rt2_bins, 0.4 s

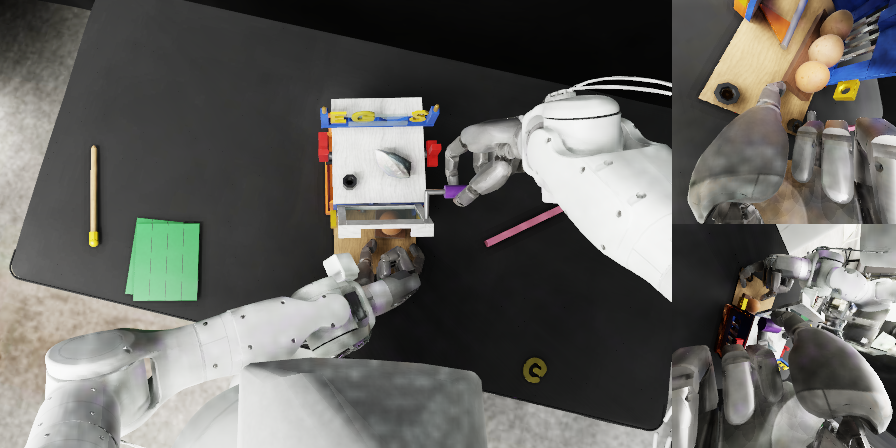R 449 -84 222, -59 15 -80, -81 -21 55, 16, tips -43 -82 195, -41 -106 195, -24 -78 96, -5 -82 91, 16 -87 80. L 376 -23 36, 86 9 -50, 13 -99 4, 57, tips -51 63 200, -51 131 200, -25 77 99, -5 79 94, 14 83 85. Camera 245 48 1012, 15 4 -99, 24 -97 0

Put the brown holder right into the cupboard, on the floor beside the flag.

0 128 128 128 128 128 128 255 128 128 128 128 128 128 128 128 128 128 128 128 128 128 128 124 127 129 116 134 118 103 128 128 128 128 128 128 128 128 128 128 128 128 128 128 128
